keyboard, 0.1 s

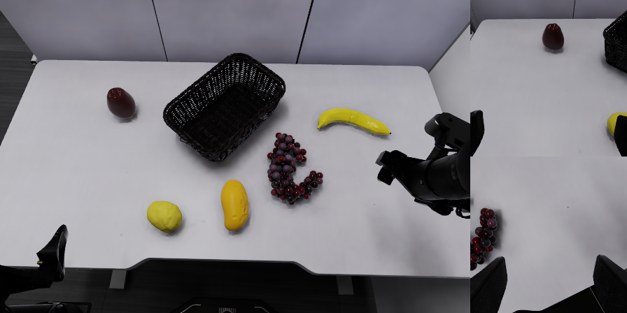R 290 490 203, 6 95 30, 85 11 -52, 64. L -315 458 110, -2 49 87, 100 6 -2, 100. Camera 693, 0 88 47, 100 0 0

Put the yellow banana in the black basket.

R> f7 w14 k2 e3 j1 x1
